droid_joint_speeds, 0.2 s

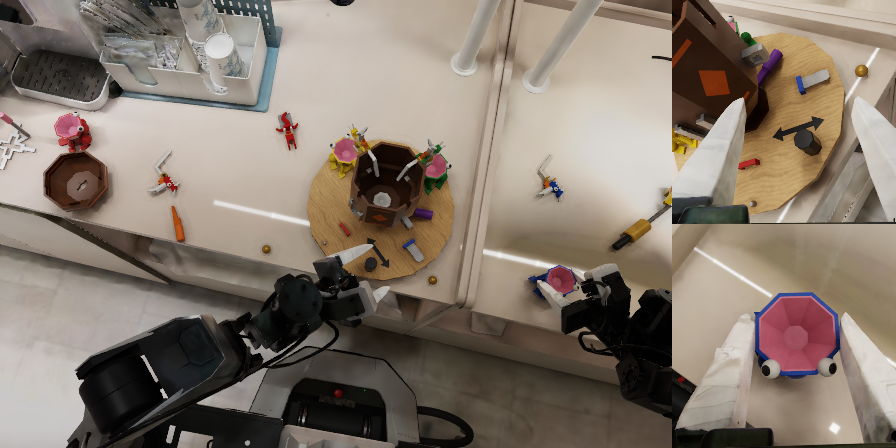R joints -15 116 -31 -37 34 -35, 383 -328 50, 64 40 -66, 52 -85 -2, 50. L joints -46 118 -35 -64 0 27, 329 -5 136, 65 -65 -39, -76 -51 -41, 69. Camera 164 24 935, 27 5 -96, 17 -99 0

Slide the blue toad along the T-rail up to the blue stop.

[0.34, -0.32, 0.10, 0.15, -0.19, 0.21, 0.94, 0.39, -0.10, -0.05, 0.26, -0.73, -1.26, 0.28]
